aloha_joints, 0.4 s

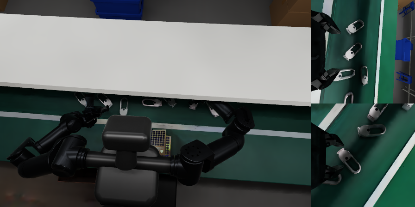R joints -49 -53 68 -89 -58 68 6, 429 -329 86, 12 7 -99, 59 -81 1, 66. L joints 27 59 -8 -129 83 31 50, 329 301 133, 57 5 -82, 9 -100 0, 106. Camera 4 -113 1311, 30 4 -95, 7 -100 -2
[0.478, 1.022, -0.133, -2.248, 1.445, 0.542, 0.867, 0.99, -0.857, -0.930, 1.189, -1.553, -1.018, 1.187, 0.108, 0.62]

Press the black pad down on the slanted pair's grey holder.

[0.478, 1.022, -0.133, -2.248, 1.445, 0.542, 0.867, 1.00, -0.366, -1.396, 0.976, -2.008, -1.359, 0.563, -0.271, 1.00]
